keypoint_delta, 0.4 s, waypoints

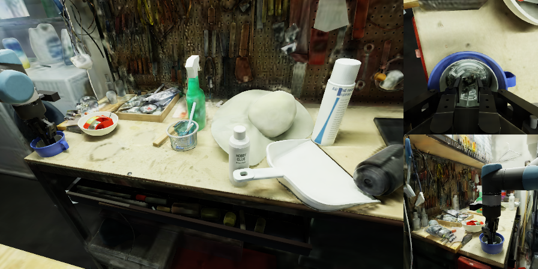R -566 404 629, 1 100 0, 93 -1 -38, 22. Camera 443, -4 55 83, 100 7 0

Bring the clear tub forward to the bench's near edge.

R505456500500500499500500499
